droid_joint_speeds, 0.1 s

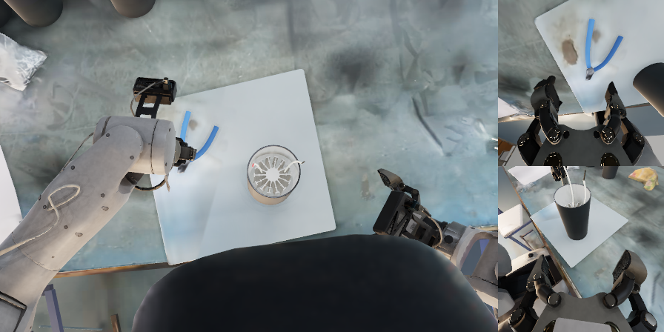R joints -133 -55 104 -126 -70 -43 8, 248 -178 148, 51 74 -44, 82 -57 0, 121. L joints 54 -60 -42 -101 53 37 -88, 377 147 81, 14 -3 -99, -17 -99 1, 85. Camera 193 12 1015, 15 -1 -99, -9 -100 0

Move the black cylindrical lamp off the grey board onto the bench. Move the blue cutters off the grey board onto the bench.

[-0.07, 0.32, -0.18, -0.01, 0.01, 0.30, -0.14, 0.00, -0.29, 0.00, 0.36, 0.14, -0.19, 0.20, 0.08, 0.31]
